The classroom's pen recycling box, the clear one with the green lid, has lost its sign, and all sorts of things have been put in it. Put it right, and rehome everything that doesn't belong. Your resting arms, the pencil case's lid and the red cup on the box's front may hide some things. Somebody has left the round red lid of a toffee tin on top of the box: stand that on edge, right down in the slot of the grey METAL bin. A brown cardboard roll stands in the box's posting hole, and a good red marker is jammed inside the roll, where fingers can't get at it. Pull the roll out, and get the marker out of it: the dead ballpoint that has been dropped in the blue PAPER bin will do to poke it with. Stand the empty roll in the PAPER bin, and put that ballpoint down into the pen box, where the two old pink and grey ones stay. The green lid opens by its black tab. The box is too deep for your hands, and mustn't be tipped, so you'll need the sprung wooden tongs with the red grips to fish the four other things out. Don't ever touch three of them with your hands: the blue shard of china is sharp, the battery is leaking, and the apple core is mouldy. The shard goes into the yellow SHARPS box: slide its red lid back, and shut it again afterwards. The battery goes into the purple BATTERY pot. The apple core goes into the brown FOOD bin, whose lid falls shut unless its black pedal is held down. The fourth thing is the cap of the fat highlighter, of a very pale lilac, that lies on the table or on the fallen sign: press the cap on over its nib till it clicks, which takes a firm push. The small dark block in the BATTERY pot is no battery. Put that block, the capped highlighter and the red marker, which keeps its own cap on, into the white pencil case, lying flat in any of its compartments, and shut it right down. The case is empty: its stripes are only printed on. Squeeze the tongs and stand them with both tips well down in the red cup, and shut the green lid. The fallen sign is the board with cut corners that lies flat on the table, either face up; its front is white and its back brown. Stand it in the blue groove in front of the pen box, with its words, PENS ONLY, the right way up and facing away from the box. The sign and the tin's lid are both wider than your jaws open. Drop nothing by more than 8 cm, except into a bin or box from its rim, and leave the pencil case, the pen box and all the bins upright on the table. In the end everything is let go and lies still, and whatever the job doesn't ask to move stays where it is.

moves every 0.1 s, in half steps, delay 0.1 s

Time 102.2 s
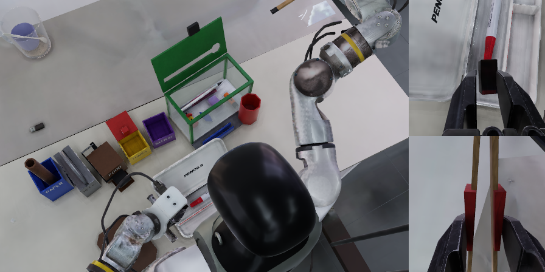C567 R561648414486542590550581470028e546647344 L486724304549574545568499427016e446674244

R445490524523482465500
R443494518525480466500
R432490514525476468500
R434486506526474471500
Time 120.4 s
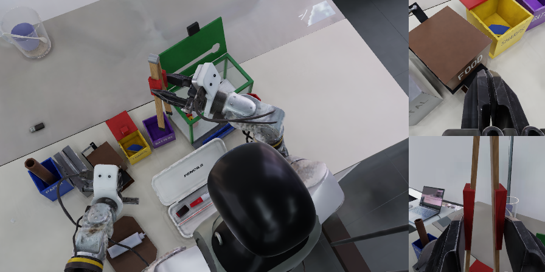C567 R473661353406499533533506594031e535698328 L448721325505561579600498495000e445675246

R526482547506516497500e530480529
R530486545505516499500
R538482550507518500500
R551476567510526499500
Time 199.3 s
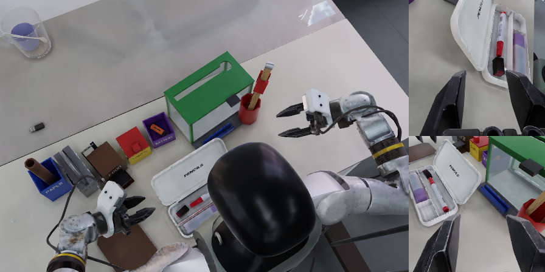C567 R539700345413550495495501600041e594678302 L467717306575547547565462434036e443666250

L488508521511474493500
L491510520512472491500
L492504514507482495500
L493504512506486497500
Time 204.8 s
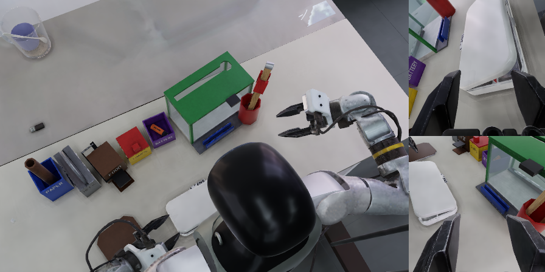C567 R539700345413550495495501600041e594678302 L481723293566534567546552428046e446671243

L487502486
L493502489
L498504492
L501504494
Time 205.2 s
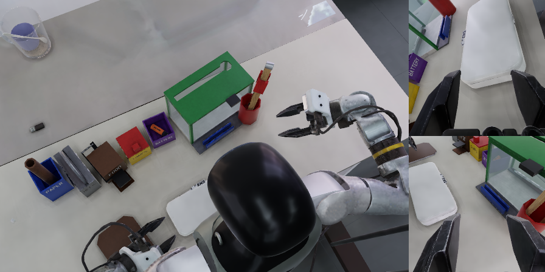C567 R539700345413550495495501600041e594678302 L479723292566534567546552428046e446671243

L501504494
L503504495
L503504495
L502502497
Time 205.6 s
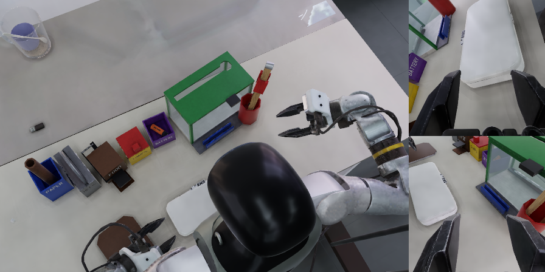C567 R539700345413550495495501600041e594678302 L480723291566534567546551428046e446671243

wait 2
L489502503496486495500
L476502509492470491500
L466500515491460488500
L464498518491458488500
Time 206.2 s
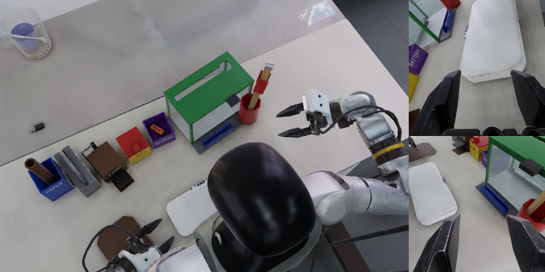C567 R539700345413550495495501600041e594678302 L478723292560534572555547431046e446670242

L467498518489458487500
L465500517489456487500
L466500515489456487500
L466502515489458487500
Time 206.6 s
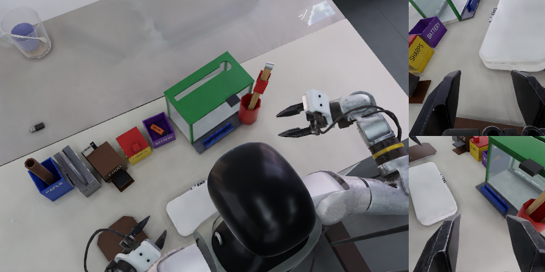C567 R539700345413550495495501600041e594678302 L471723295541536584576537447046e447668241

L466502515489458487500
L467504513489458487500
L468504511489458487500
L469506510489458487500
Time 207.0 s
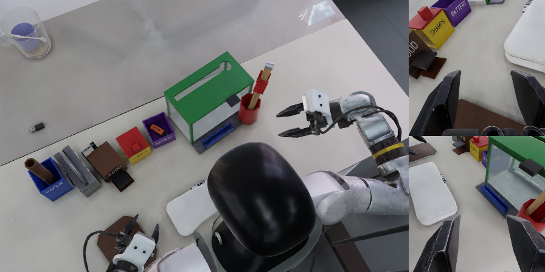C567 R539700345413550495495501600041e594678302 L466723298524538589588529464046e447667240

L469506510489458487500
L470508508488458484500
L473508507488458484500
L474510506487458486500
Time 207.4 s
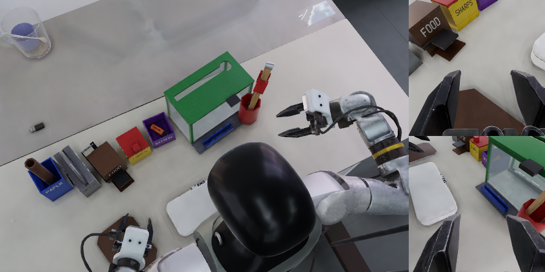C567 R539700345413550495495501600041e594678302 L460724300504542591597520486046e447666240

L474510506489460487500
L475512504489460487500
L474510506490458485500
L474508508490458485500
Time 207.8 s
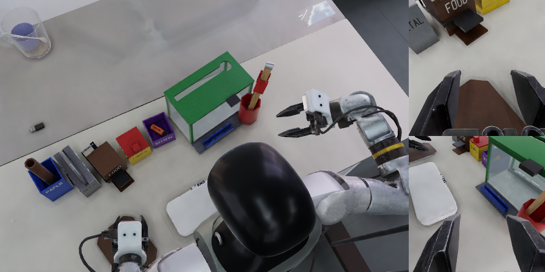C567 R539700345413550495495501600041e594678302 L455726300485549586599513510046e447667240

L473506507490460485500
L473504507490460485500
L471502506491460483500
L469498505491462483500
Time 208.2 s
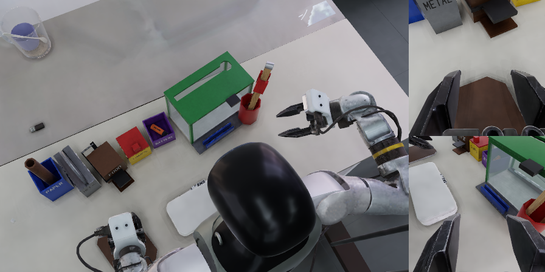C567 R539700345413550495495501600041e594678302 L448728301468557576593506535046e447667241

L466494503491464483500
L467490502490470485500
L471488502494476487500
L482498503496484491500
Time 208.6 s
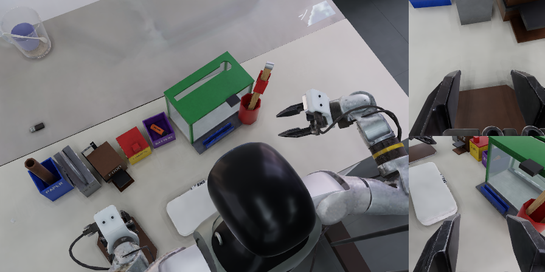C567 R539700345413550495495501600041e594678302 L442727301458565563584501554046e446666242

L490506506500490493500
L492510507500494496500
L489510507499494497500
L491510508
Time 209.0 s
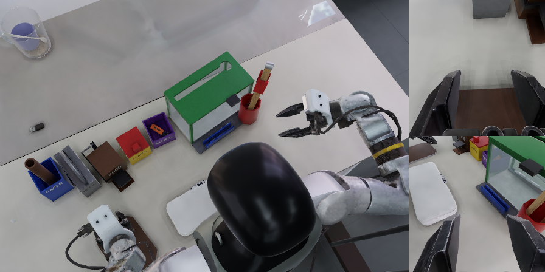C567 R539700345413550495495501600041e594678302 L439729300456569558579499561046e446666243

L491508508501496498500
L493504508
L495500509
L498496511
